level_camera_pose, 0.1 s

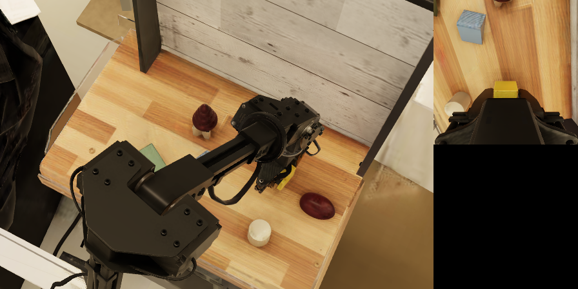R 82 817 296, -1 100 0, 64 0 77, 28. Camera 864, 0 93 38, 100 0 0
R520704324499600500564500577028

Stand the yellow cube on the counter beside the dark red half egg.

R521708324499600499564501577018
